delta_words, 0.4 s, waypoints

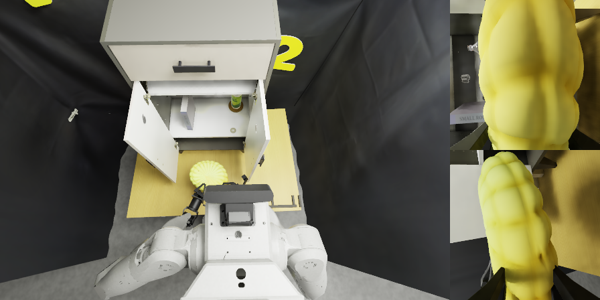R -10 1294 240, -81 34 47, 29 94 -17, 36. L -129 1300 237, 42 10 90, -4 100 -9, 50. Camera 1607, -1 94 33, 100 1 0

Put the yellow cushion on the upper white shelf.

R left 1 up 3 tipaway 0 close 18 L tipaway 0 close 32
